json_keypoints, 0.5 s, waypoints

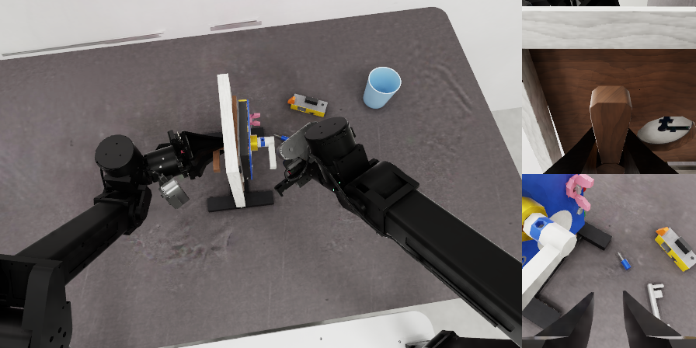R 408 -110 150, 63 25 -73, 47 -87 11, 23. L 434 31 172, 20 -98 -1, 0 1 -100, 17. Camera 149 -6 747, 35 -4 -94, -14 -99 -1
{"right": {"points": [332.2, -139.9, 237.8, 398.1, -91.8, 147.3, 418.3, -129.1, 152.2]}, "left": {"points": [410.3, 148.9, 173.7, 433.9, 31.4, 154.1, 434.1, 31.1, 190.9]}}

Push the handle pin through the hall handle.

{"right": {"points": [438.2, -202.9, 117.0, 471.3, -121.5, 32.4, 506.6, -147.7, 32.4]}, "left": {"points": [410.4, 148.8, 173.8, 434.0, 31.3, 162.6, 434.1, 31.1, 182.6]}}
